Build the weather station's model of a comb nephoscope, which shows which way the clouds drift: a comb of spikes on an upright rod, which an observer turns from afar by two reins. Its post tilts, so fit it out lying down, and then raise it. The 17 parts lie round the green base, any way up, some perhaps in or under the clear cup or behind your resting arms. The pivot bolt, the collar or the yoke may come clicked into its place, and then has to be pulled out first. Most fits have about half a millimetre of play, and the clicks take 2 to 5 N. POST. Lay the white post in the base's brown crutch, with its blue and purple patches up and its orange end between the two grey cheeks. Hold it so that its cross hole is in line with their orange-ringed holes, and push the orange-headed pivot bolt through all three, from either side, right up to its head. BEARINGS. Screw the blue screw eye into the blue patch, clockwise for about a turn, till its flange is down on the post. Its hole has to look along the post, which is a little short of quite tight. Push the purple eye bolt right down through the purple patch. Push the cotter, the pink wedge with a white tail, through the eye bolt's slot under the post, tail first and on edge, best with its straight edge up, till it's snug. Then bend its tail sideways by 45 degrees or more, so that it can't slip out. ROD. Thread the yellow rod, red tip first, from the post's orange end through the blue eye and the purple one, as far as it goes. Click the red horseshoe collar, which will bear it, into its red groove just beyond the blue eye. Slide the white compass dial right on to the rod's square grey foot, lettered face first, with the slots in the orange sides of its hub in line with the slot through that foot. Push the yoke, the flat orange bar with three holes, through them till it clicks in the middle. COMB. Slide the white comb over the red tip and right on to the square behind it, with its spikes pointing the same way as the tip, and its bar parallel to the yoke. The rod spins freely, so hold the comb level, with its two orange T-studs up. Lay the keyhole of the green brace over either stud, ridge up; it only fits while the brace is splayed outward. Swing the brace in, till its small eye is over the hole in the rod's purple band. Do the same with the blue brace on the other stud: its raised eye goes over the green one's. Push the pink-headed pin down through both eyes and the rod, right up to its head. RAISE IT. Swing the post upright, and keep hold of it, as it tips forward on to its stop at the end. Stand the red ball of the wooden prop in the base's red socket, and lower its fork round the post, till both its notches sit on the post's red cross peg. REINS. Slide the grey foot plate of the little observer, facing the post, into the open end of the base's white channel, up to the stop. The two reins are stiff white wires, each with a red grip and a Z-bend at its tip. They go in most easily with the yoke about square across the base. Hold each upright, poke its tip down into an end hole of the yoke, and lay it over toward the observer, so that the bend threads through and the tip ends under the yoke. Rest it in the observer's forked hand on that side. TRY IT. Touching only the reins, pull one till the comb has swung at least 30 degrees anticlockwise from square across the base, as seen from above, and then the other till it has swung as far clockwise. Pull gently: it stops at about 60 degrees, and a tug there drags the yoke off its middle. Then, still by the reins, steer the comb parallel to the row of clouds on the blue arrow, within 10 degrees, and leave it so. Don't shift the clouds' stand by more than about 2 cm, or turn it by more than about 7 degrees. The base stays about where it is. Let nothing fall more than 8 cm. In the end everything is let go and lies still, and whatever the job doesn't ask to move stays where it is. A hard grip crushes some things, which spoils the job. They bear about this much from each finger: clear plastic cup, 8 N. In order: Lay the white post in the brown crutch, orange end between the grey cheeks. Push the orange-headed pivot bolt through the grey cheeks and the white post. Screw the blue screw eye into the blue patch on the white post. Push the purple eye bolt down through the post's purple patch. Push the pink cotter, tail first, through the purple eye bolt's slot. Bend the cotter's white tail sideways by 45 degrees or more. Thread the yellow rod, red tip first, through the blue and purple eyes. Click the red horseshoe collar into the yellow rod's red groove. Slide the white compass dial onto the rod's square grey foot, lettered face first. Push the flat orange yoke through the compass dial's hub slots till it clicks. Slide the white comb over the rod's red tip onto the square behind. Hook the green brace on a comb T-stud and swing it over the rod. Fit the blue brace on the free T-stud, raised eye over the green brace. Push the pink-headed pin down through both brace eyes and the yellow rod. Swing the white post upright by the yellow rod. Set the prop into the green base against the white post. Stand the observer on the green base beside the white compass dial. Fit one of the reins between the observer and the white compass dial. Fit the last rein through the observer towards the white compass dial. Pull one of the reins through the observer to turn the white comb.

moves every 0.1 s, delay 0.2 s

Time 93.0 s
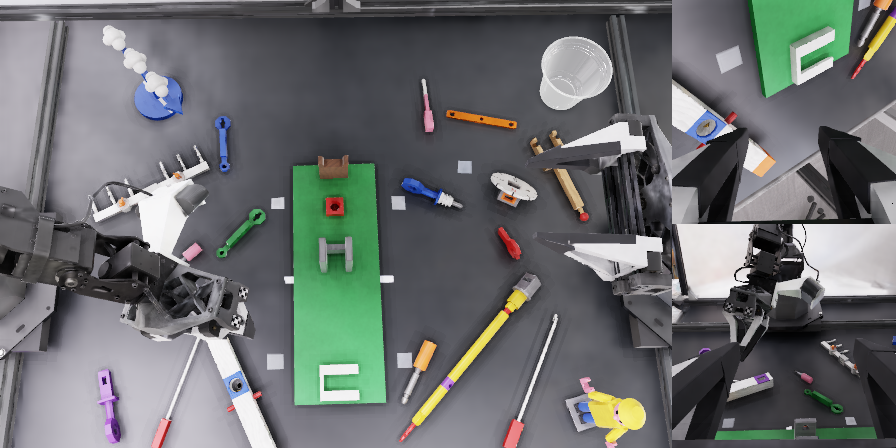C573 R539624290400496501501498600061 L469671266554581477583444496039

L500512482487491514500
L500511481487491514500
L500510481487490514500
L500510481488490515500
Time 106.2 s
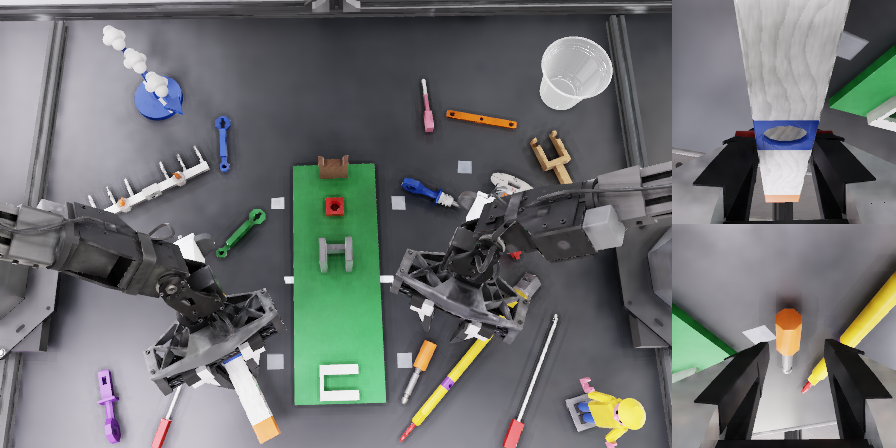C573 R527690269485592464591498458029 L470684256521587456589501545024

R498494500
R498494500
R498495500
R498495500
R498495500
R499497500
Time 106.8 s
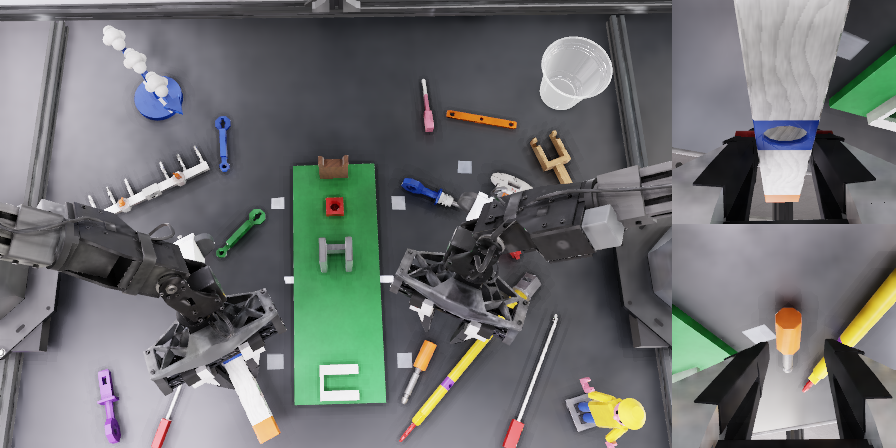C573 R527690269485592463591498458029 L470684256521587456589501545024

R499498500
hold
hold
hold
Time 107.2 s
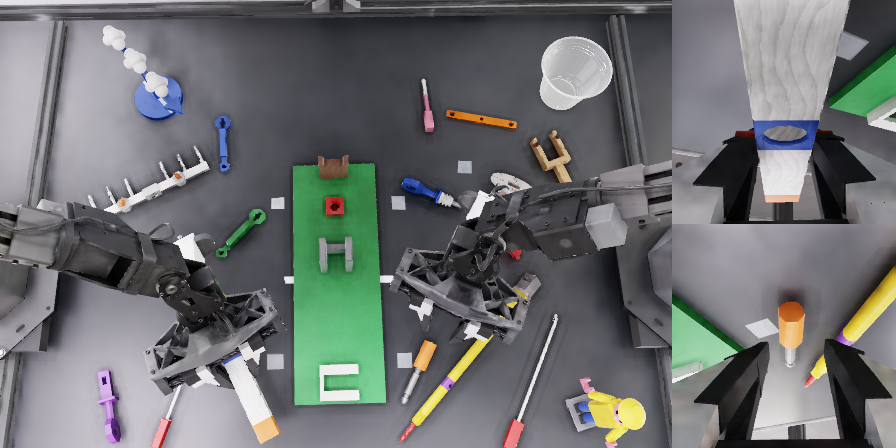C573 R527689269484592463590499457029 L470684256521587456589501545024

hold
R497509496499501501500
R494518491498501502500
R495524488
R499526487
R502522488
R503519490
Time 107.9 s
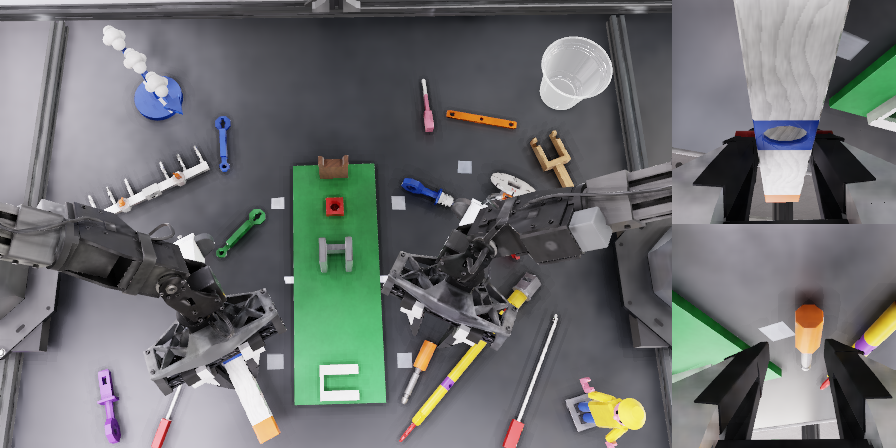C573 R524693268480590462589501455029 L470684256521587456589501545024

R504515492
R504512493
R506510495
R506508496
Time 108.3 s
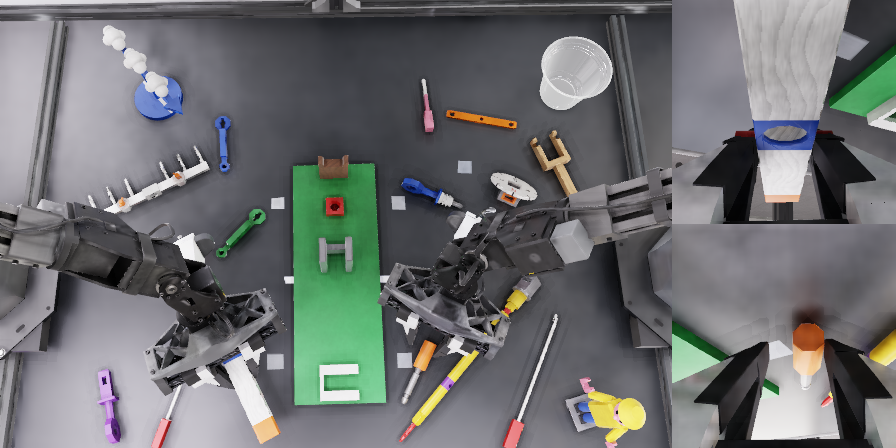C573 R523697265480590462589500454029 L470684256521587456589501545024

R505507496
R505506496
R506506496500498498470
R504505497500498499470
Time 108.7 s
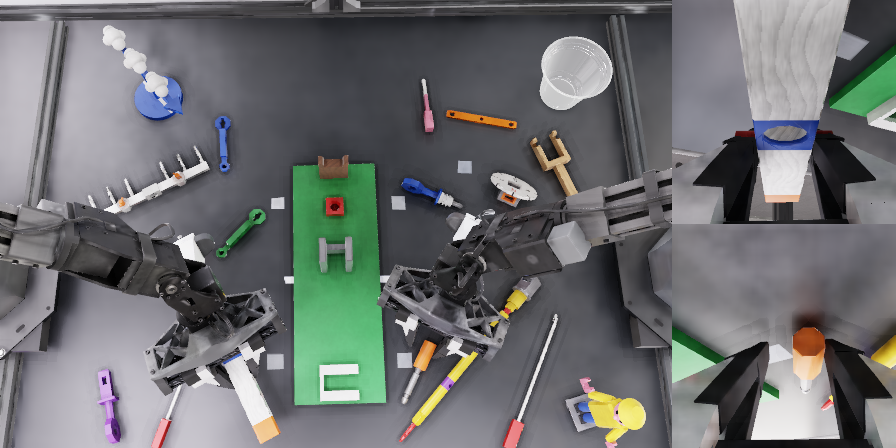C573 R523698265480590462589500455029 L470684256521587456589501545024

R504503498500499499484
R503503499500499499485
R503503499500499499485
R503496499
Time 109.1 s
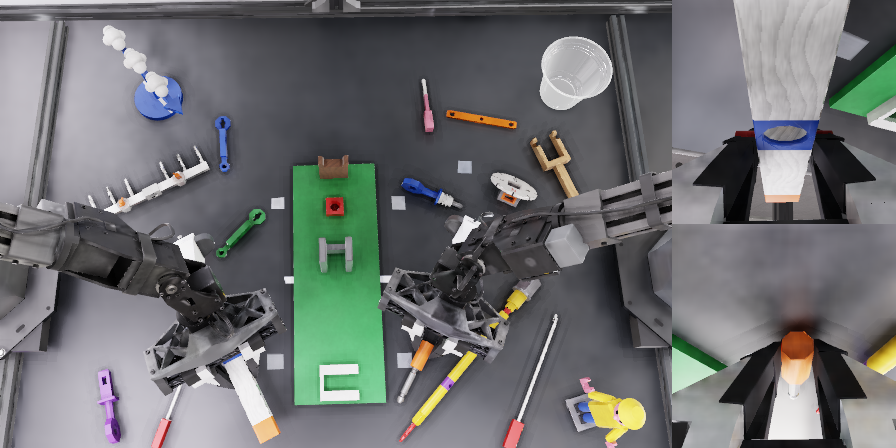C573 R523698265481590461590500456015 L470684256521587456589501545024

R503488499
R503481499
R499473500
R497471501
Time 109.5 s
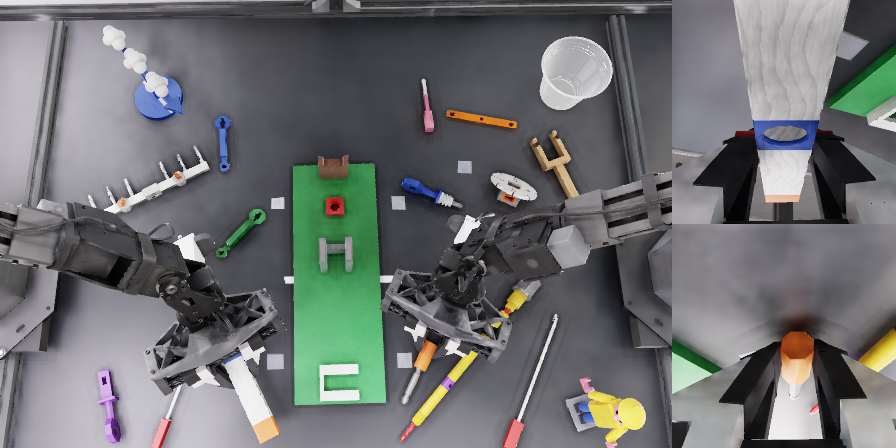C573 R525698264483591461590498457015 L470684256521587456589501545024

R494471500
R493478501500501503490
R493485500500501503490
R493489500500501503490
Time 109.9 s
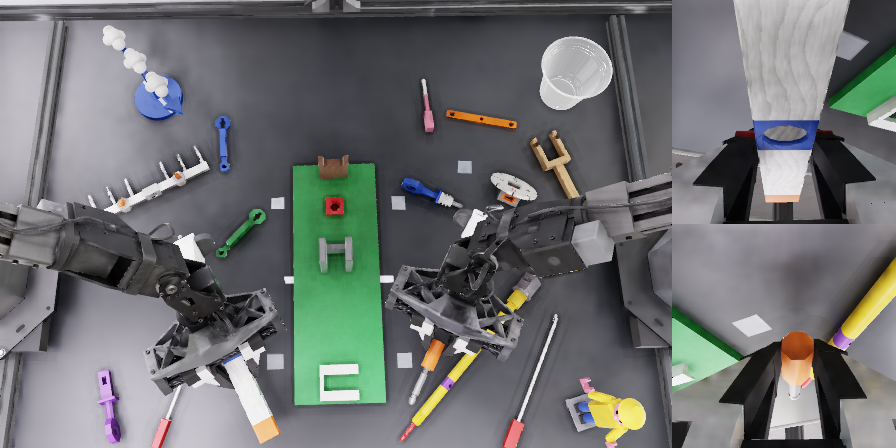C573 R526691264484591461590497457015 L470684256521587456589501545024

R493490501499501503490
R492491501499501503490
R492491501499501503490
R494493502
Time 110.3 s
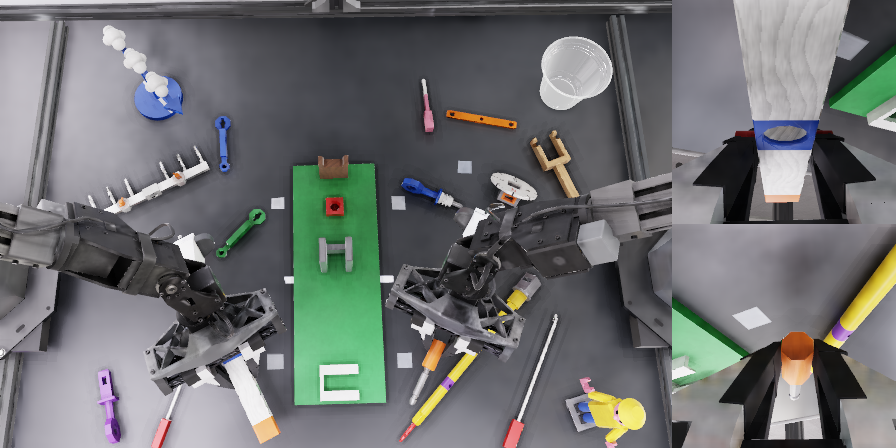C573 R526690264484591461590497457015 L470684256521587456589501545024

R497496501
R498498501
R498498501
R499499502
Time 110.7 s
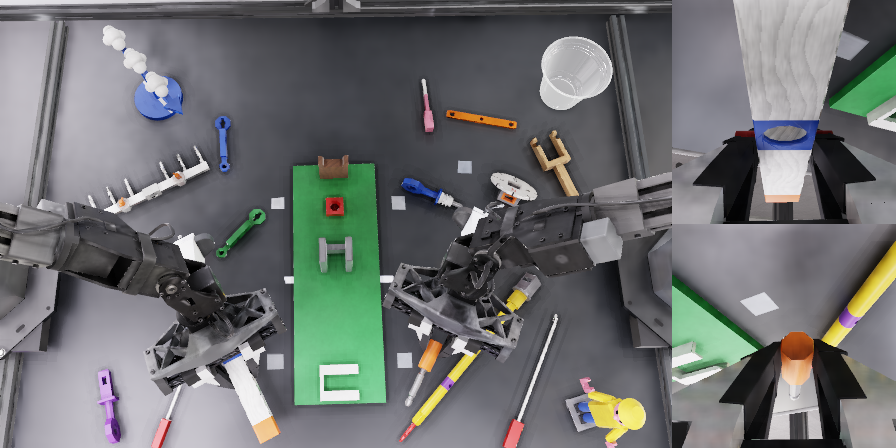C573 R524688264482590461590499457015 L470684256521587456589501545024

hold
hold
hold
hold
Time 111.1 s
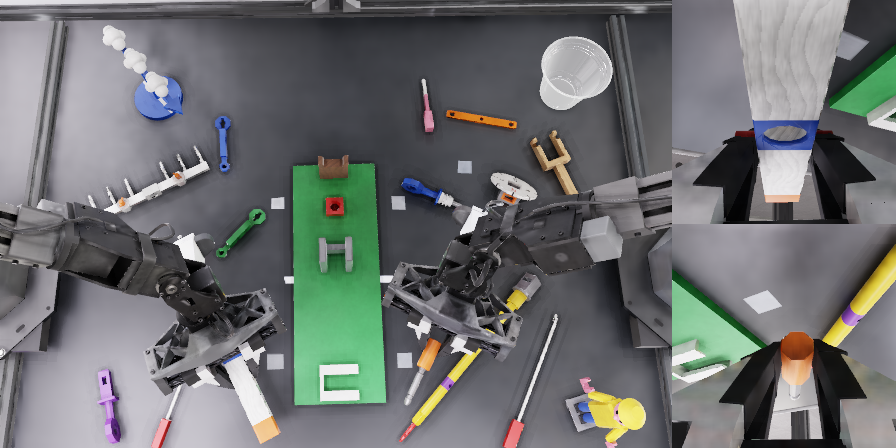C573 R524688264482590461590499457015 L470684256521587456589501545024

hold
L506495513500503500490
L511491527500505500490
L516488537500507500490
L518488539501507500490
L517488537501508500490
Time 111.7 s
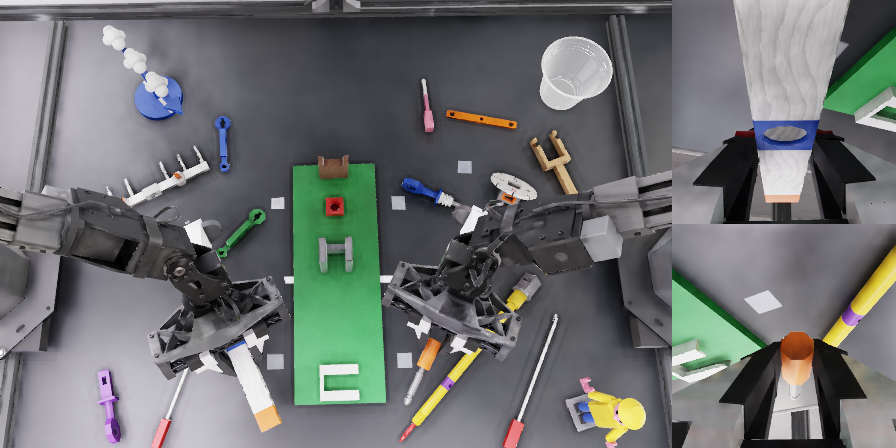C573 R524688264482590461590499457015 L472682261519587455591502542024

L512492524500505500490
L512492524500506501490
L515491527500508501490
L518488535500508500490
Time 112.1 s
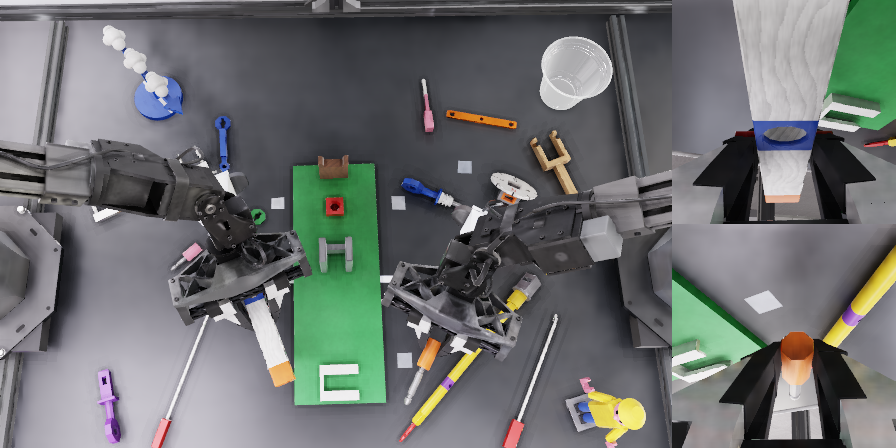C573 R524688264482590461590499457015 L477678272516587454594502535024

L513492526500505499490
L511492526500505500490
L514490528500507500490
L516487536500508500490
